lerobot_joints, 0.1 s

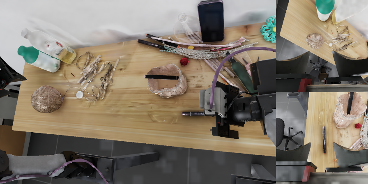R joints 8 83 38 -35 -60 -75, 208 -149 72, -3 87 -49, 100 1 -5, 86. L joints 38 93 98 -68 2 3, 279 522 239, 38 25 -89, 56 -83 1, 87. Camera 136 -211 703, 20 43 -88, 8 -90 -42
{"right_j1.pos": 8.0, "right_j2.pos": 82.6, "right_j3.pos": 38.2, "right_j4.pos": -34.8, "right_j5.pos": -60.2, "right_j6.pos": -74.8, "right_grip.pos": 99, "left_j1.pos": 38.2, "left_j2.pos": 92.7, "left_j3.pos": 97.7, "left_j4.pos": -67.9, "left_j5.pos": 2.3, "left_j6.pos": 3.1, "left_grip.pos": 100}

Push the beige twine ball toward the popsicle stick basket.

{"right_j1.pos": 8.0, "right_j2.pos": 81.3, "right_j3.pos": 39.9, "right_j4.pos": -35.7, "right_j5.pos": -58.7, "right_j6.pos": -73.5, "right_grip.pos": 100, "left_j1.pos": 42.4, "left_j2.pos": 98.1, "left_j3.pos": 98.8, "left_j4.pos": -65.6, "left_j5.pos": -0.2, "left_j6.pos": -2.0, "left_grip.pos": 100}
